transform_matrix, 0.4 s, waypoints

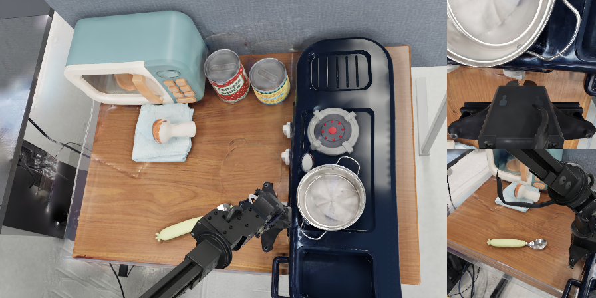R 277 -124 41, 21 0 -98, -98 -5 -21, 4. Camera 159 -250 741, 29 29 -91, 12 -96 -26
matrix: 0.049 -0.976 0.213 0.277 -0.999 -0.050 0.000 -0.124 0.011 -0.213 -0.977 0.041; gripper: 0.004

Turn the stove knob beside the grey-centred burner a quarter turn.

matrix: 0.056 -0.978 0.199 0.271 -0.998 -0.056 0.004 -0.125 0.007 -0.199 -0.980 0.035; gripper: 0.007
